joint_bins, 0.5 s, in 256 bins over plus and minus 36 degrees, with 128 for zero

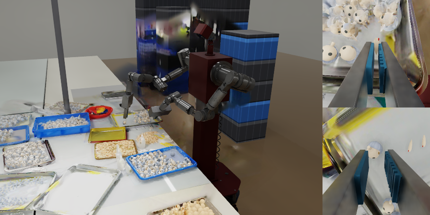R joints 160 -99 50 43 30 -97 -117, 532 -231 65, 17 1 -98, -47 -88 -10, 18. L joints -110 -115 157 -71 -22 55 19, 323 -191 43, 6 -74 -67, -100 -6 -2, 5. Camera 942 1681 839, -32 -88 -34, -94 34 0

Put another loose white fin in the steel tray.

128 128 128 128 128 128 128 60 130 128 128 134 129 121 131 11
